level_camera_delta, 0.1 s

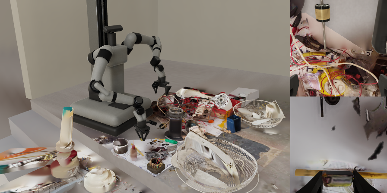R -18 866 1557, 2 100 -1, 56 -2 -83, 33. L 123 664 1892, -2 100 0, -84 -2 55, 89. Camera 938, 0 34 94, 100 0 0

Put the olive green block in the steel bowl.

R486485496501501503467 L499499498500500500499
